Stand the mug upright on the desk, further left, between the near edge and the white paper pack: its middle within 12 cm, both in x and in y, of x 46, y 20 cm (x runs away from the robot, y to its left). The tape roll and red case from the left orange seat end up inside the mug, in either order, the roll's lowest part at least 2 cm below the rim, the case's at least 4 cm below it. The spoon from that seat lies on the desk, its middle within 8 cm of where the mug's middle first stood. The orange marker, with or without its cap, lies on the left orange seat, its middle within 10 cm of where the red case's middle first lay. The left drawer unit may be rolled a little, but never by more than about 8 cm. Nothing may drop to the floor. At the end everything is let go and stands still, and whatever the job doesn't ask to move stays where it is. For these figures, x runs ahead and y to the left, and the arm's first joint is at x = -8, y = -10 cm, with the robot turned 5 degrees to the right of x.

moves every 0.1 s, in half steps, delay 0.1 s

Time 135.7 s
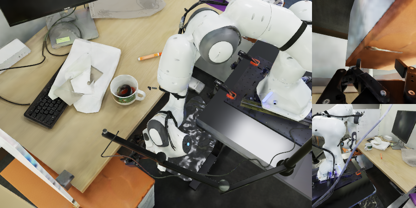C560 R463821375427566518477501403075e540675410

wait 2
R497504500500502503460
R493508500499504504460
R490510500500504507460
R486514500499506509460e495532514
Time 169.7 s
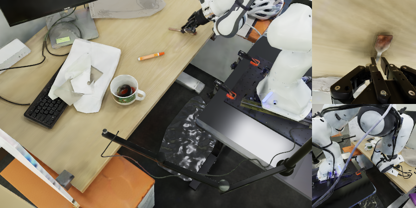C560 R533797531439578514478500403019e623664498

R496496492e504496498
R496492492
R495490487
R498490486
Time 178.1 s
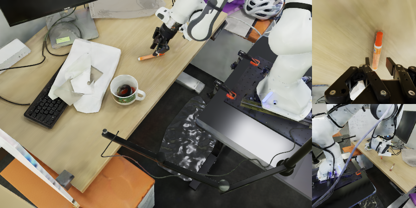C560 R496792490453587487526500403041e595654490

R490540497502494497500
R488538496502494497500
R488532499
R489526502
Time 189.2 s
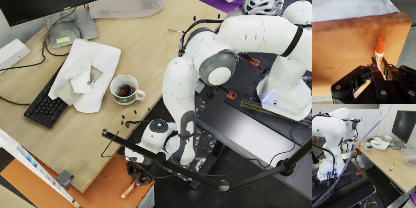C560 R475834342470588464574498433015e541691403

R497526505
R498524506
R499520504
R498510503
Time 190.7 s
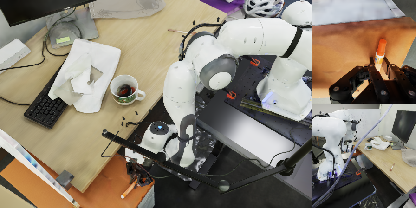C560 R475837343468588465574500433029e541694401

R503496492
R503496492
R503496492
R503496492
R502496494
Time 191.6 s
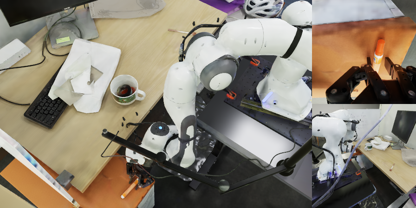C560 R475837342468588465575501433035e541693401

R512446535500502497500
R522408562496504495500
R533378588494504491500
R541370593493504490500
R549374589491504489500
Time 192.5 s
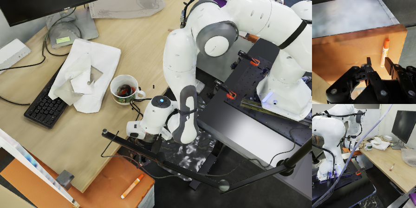C560 R478819360470588465570496429035e540674416

R521478488497494498500
R514478490
R510480497
R505484503
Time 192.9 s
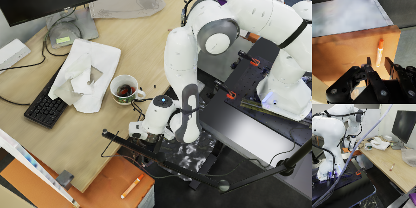C560 R480817358471588463572494430035e540672417

R501490506
R500496503
hold
R501504496
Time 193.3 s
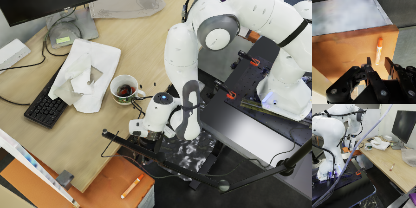C560 R481815359471588462572494431035e540670419

R500504497
R498504499
R498504499
R496504499
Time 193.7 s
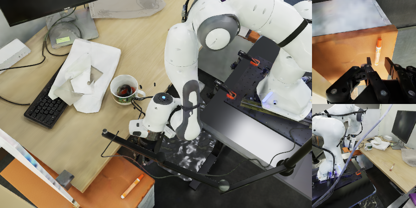C560 R481815359472588462572493431035e540670419

R496504499
R496504499
R496504499
R496504499
R496504499
R496504499
R496504499
R498504499
R498504499
R498504499
R498504499
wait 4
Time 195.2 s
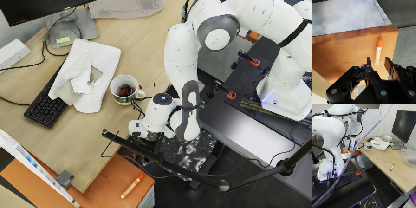C560 R481816359472588462572493431035e540671419

hold
hold
hold
hold
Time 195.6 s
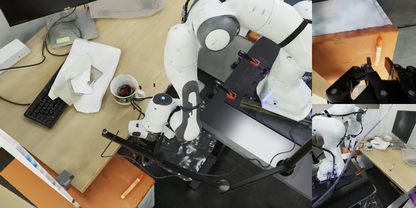C560 R481816358472588462572493431035e540671419

hold
hold
hold
hold
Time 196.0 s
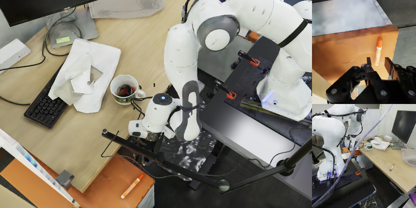C560 R481816359472588462572493431035e540671419

done
